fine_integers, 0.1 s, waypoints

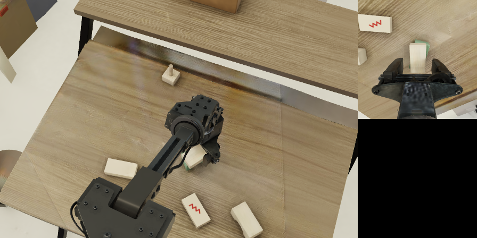R 332 -19 68, 0 0 -100, 58 82 0, 54. Camera 4 -102 847, 42 16 -89, 36 -93 0
33189,-1950,6818,-9479,-29942,41,5381

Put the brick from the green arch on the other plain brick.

33205,-1862,6244,-9414,-29975,49,5342
